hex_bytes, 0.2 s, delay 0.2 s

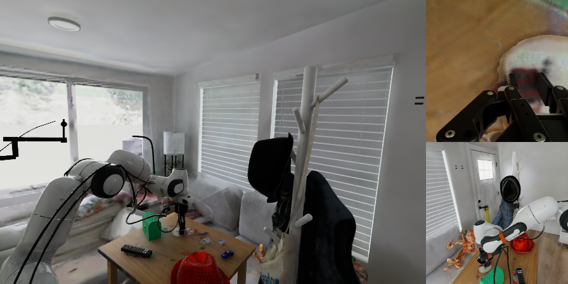R -154 632 1083, 2 100 -2, -25 2 97, 30. Camera 647, 0 12 99, 100 -3 0

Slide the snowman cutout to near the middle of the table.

81069B802800800800AA9
